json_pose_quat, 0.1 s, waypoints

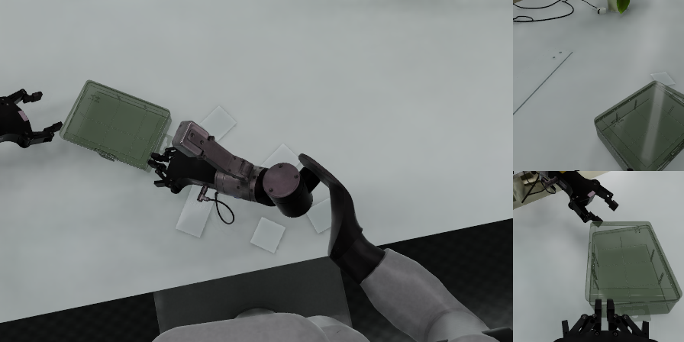R 375 98 62, 45 80 -41, 82 -55 -17, 6. L 497 272 71, 31 -72 -61, -92 -39 -1, 59. Camera 144 -29 1109, 17 -4 -99, -21 -98 0
{"right": {"position": [0.375, 0.098, 0.062], "rotation": [0.319, -0.761, -0.353, -0.441], "gripper": 0.006}, "left": {"position": [0.497, 0.272, 0.071], "rotation": [0.238, 0.747, -0.498, 0.369], "gripper": 0.059}}

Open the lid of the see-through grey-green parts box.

{"right": {"position": [0.378, 0.100, 0.065], "rotation": [0.327, -0.761, -0.350, -0.438], "gripper": 0.007}, "left": {"position": [0.497, 0.270, 0.072], "rotation": [0.237, 0.751, -0.498, 0.364], "gripper": 0.060}}
